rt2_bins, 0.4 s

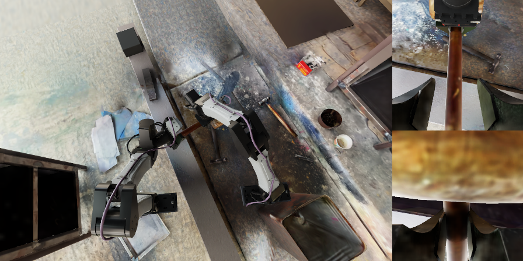R 379 -12 354, 17 -21 -96, -87 -50 -4, 23. L 303 107 451, 47 -75 -46, -85 -52 -2, 61. Camera 40 44 1271, 31 -1 -95, -9 -100 -1

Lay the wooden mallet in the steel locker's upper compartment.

0 128 128 128 128 127 128 255 128 128 128 128 128 128 80
